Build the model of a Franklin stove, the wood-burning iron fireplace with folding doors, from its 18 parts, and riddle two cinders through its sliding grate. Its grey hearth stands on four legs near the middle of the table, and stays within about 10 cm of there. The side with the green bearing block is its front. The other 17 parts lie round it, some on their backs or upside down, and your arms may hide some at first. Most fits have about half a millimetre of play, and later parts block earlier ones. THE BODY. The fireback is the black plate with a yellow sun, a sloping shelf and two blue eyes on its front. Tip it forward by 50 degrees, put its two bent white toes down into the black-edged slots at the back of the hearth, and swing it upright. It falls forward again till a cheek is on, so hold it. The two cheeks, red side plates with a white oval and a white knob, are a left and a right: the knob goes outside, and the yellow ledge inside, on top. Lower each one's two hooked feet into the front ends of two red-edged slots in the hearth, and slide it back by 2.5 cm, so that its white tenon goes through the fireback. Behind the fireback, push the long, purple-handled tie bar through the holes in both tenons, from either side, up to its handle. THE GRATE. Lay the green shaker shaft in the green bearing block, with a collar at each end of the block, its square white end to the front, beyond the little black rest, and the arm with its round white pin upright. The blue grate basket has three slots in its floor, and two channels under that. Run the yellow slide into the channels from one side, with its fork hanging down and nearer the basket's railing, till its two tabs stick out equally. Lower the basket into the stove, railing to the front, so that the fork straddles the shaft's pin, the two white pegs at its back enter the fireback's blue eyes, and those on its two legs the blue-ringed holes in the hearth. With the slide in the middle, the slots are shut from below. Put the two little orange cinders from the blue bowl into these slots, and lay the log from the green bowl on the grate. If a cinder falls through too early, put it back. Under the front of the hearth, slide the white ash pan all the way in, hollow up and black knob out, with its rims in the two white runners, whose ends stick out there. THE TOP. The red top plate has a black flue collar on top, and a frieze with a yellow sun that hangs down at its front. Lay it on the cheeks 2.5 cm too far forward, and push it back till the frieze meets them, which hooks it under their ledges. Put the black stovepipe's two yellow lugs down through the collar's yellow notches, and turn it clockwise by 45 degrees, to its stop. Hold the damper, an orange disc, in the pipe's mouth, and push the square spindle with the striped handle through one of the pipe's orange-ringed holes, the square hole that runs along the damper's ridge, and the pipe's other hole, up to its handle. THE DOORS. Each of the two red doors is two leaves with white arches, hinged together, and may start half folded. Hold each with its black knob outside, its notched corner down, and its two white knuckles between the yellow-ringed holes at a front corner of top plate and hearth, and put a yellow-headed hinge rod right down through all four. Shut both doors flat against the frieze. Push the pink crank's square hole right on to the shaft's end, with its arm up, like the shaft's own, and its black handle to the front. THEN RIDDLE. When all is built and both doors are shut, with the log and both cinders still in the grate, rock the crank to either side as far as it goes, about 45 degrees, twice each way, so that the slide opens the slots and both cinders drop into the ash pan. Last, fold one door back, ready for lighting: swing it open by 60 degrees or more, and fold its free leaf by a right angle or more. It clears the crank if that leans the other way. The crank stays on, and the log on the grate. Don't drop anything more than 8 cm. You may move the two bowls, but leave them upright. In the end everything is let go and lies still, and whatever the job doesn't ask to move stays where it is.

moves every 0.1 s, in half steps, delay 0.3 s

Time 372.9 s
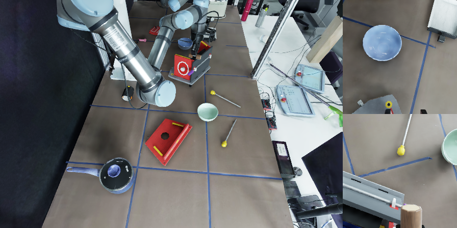C555 R536683489502600497465498406026 L551689570504596527598490520043

R488502551502510500490 L530520542508506503500
R488504551502510500490 L529520540508506503500
R488506551500510500490 L529522540506506503500
R488508551500508500490 L529522540506506503500
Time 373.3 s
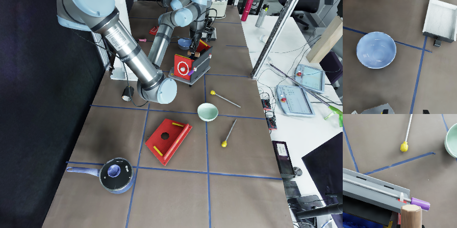C555 R535682495502600498461499408026 L554691575503595530598491516047

R488508551500508500490 L529524540506506503500
R490510549502508500490 L529524540506506503500
R490512549502508500490 L529524538506506501500
R490516549502508500490 L529526538506506501500
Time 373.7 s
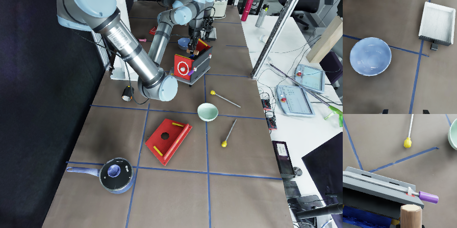C555 R533683501502600498457499410026 L557694579503594533599493513047

R490518549502508500490 L529526538506504501500
R490520547500508500490 L527526538506504501500
R492520547500508498490 L527526538506504503500
R492520547500508498490 L527526538506504503500
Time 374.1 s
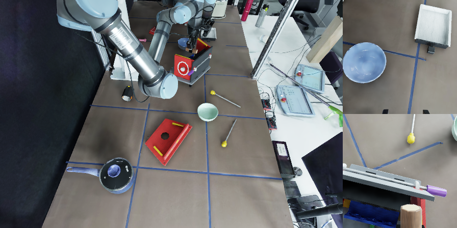C555 R532684506502600498454499411026 L560697584503594535599493510047

R492522547502508498490 L527528538504504504500
R494524545502506500490 L527528538504504502500
R494526545502506500490 L527528538504504502500
R494528545502506500490 L527528536504504502500
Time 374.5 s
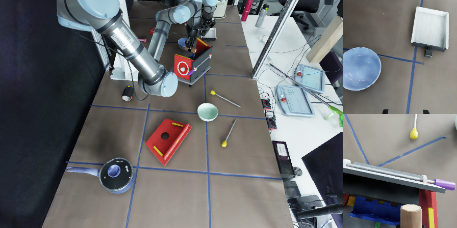C555 R531686512502600498451500413026 L563700588502593538599494508047

R494528545500506500490 L527530536504504502500
R493528543500508500490 L525530536504504502500
R495530541500508500490 L525530536504504502500
R495532539500508498490 L525530538504504502500
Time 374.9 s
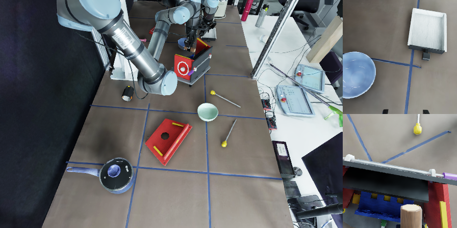C555 R531689517503600499448500414026 L566703592502592539600495506047

R497536538500508498490 L525530538504504502500
R497536538502506498490 L525530538504504502500
R497538538502506500490 L525530538
R497536536502506500490 L525530536504504502500
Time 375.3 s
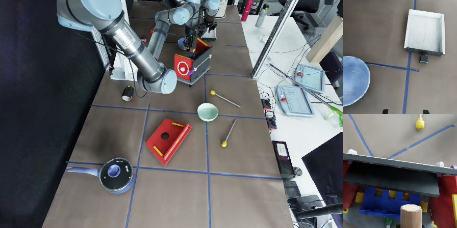C555 R530693521503600499445500416026 L568707596502591540600496504047

R499538534500508500490 L525530536
R501540532500508500490 L525530536504504502500
R502542530500508500490 L525530536
R502542530500508500490 L523530536504504502500
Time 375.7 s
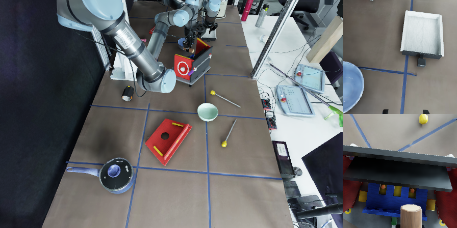C555 R530697525503600499443501418026 L571711600502591542600496502047

R504542526500508498490 L523530536
R506544524500508498490 L523530536
R511544517500510498490 L523530536504504502500
R513546513502510500490 L523532538
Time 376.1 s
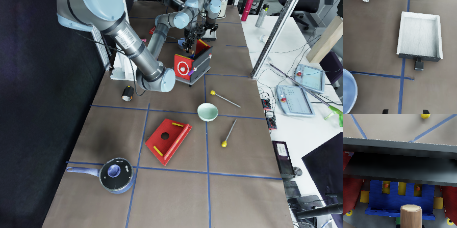C555 R530702529503600499440501420026 L573714604502590543600497501047

R518542503502508500490 L523532538
R522540494502506500490 L523532538504504502500
R523540486500506500490 L523532536
R527538482 L523532536
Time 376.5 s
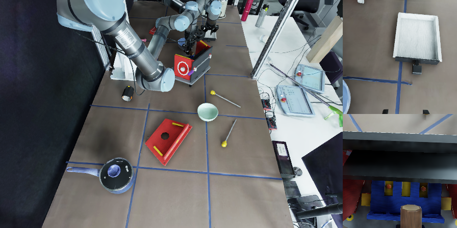C555 R531707531504600499438502422026 L575718607503590544600497499047

R526532480 L523532536502504502500
R524528480 L523532536
R517520485 L523532536504504502500
R511512489 L523532536
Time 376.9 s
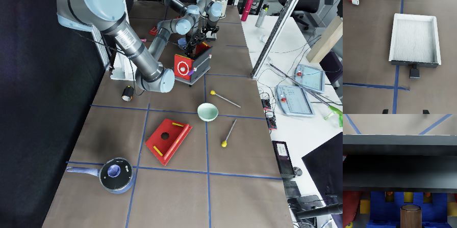C555 R534712530504600499435502424026 L578722611503589545600498498047

R507506493 L521530536
R504504496 L521530534504502500500
R504502498 L519528533
L519526531502502500500
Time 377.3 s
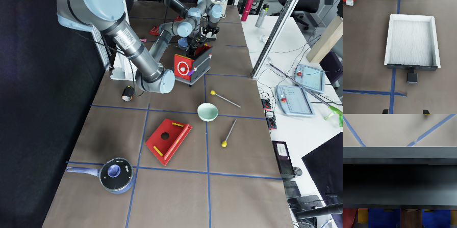C555 R536714528504600499435502424026 L580726615503589546600499496047

L516522529502502502500
L514520527
L514518525502502502500
L514516523
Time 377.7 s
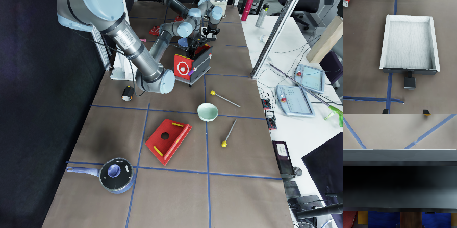C555 R537715528504600499435502424026 L582730619503588547600499495047

L512514521
L512514519502502500500
L509510515
L509510513
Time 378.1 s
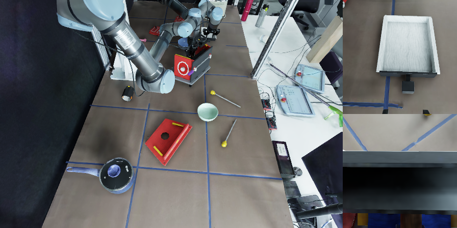C555 R537715528504600499435502424026 L583732621503588548600500494047

L507508513
L507508513
L507508511502502500500
L507508511
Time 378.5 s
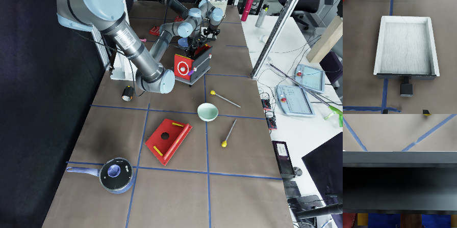C555 R537715528504600499435502424026 L584733622504588548600500493047

L507508511
L505508510
L505508510
L505508510
